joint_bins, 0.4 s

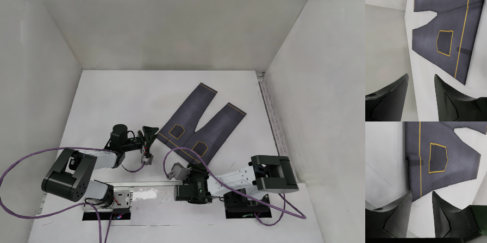R joints 91 88 35 -27 55 16, 130 -100 54, 81 11 -58, 57 -40 72, 31. L joints -20 82 16 42 51 95, 280 99 107, 30 -91 -28, -31 18 -93, 40. Camera -133 8 955, 49 -4 -87, -3 -100 3

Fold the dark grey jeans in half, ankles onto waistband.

142 116 147 78 130 153 95 118 120 133 117 97 67 118
